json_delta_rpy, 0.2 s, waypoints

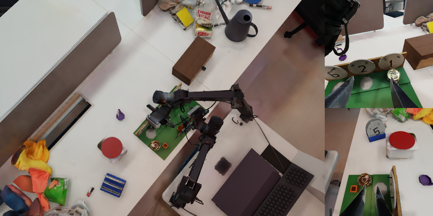R 331 105 189, -5 78 -62, 100 2 -5, 17. L 261 -55 193, 93 -10 -34, -15 -98 -12, 60. Camera 152 249 1498, 16 -18 -97, -76 -65 0

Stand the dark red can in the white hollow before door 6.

{"right": {"position": {"x": -0.1, "y": -0.1, "z": 0.1}, "rotation": {"roll": 0.1, "pitch": -0.1, "yaw": 0.1}, "grip": 0.21}, "left": {"position": {"x": 20.3, "y": -20.1, "z": -7.8}, "rotation": {"roll": -0.5, "pitch": 2.5, "yaw": 1.0}, "grip": 0.71}}
